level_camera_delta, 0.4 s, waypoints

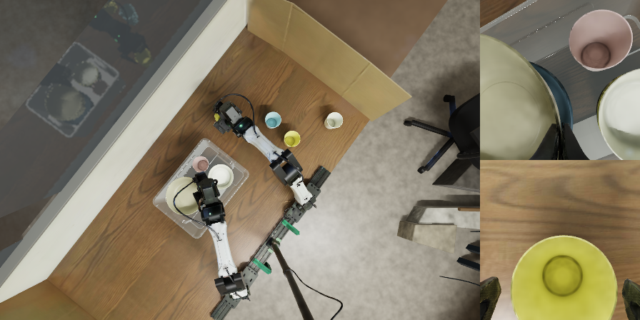R -82 1349 307, -44 83 35, 63 0 78, 90. L -171 1267 -25, -39 84 37, 87 21 45, 4. Camera 1443, 0 100 7, 100 0 0

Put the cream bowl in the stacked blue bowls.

R501509499500500500499 L499548491495497500496
